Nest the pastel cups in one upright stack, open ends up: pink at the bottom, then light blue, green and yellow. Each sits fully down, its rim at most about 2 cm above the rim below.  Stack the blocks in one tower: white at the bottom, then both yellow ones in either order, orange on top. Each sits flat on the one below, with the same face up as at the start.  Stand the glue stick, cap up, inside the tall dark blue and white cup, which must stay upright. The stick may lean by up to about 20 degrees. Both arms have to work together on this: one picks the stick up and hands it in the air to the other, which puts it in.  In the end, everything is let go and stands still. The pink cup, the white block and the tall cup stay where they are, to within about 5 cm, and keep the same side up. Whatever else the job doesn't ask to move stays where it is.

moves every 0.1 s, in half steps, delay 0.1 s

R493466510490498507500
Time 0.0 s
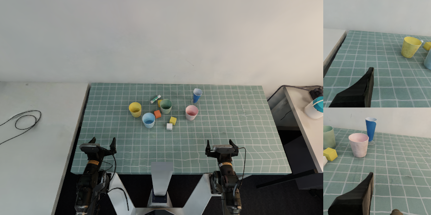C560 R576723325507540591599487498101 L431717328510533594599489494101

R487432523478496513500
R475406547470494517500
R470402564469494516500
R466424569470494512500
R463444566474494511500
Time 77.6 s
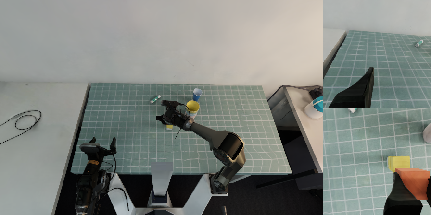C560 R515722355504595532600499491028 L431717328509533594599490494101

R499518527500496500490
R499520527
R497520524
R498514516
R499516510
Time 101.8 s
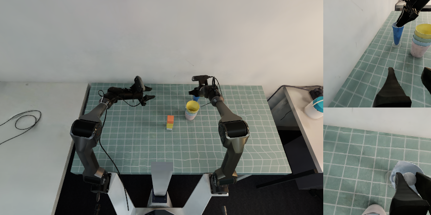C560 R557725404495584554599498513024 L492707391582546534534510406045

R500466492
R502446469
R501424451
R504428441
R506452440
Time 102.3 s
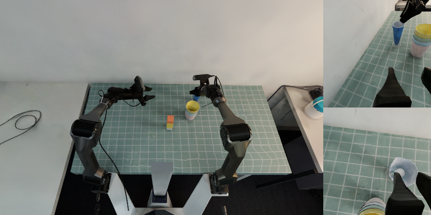C560 R558716399495584555599498513026 L492707391582546534534510406045

R508474450
R507482458
R506484462
R507484467
R506486471
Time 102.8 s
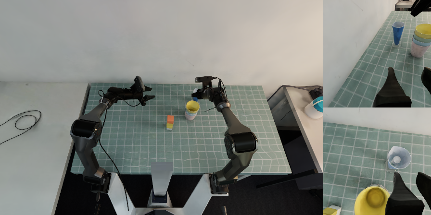C560 R559713392495584554599498513026 L492707391582546534534510406045

R505486474
R503490480
R503490480
R506490479496500499500
R506490477
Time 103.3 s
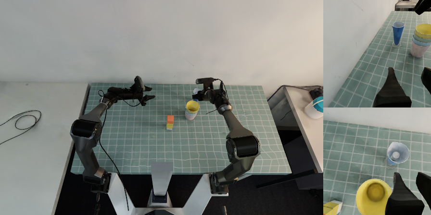C560 R559711388495584554599498513026 L492707390582546534534510406045

R505490483
R502492486
R503494490
R502494492
R502494492
R502494492
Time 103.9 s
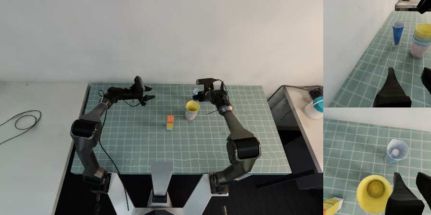C560 R559710387495585553599498513026 L492707390582546534534510406045

R502496494
R501496496
hold
hold
hold
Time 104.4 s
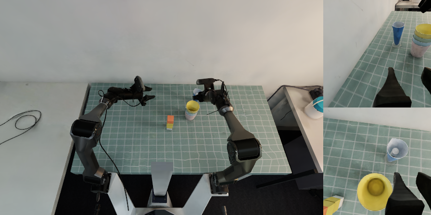C560 R559710386495585553599498513026 L492707390582546534534510406045

hold
hold
hold
hold
hold
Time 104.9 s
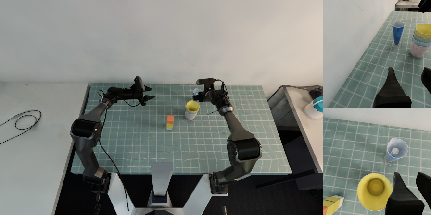C560 R559710386495585553599498513026 L492707390582546534534510406045

hold
hold
hold
hold
hold
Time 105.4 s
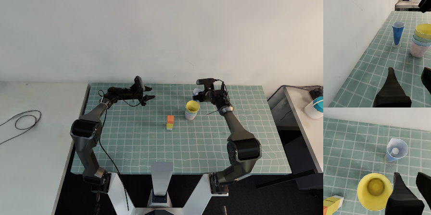C560 R559710386495585553599498513026 L492707390582546534534510406045

hold
hold
hold
hold
hold
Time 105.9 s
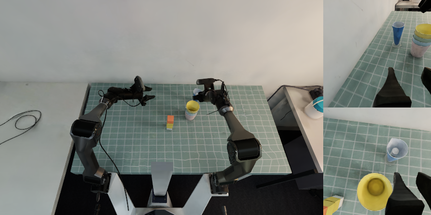C560 R559710386495585553599498513026 L492707390582546534534510406045

done
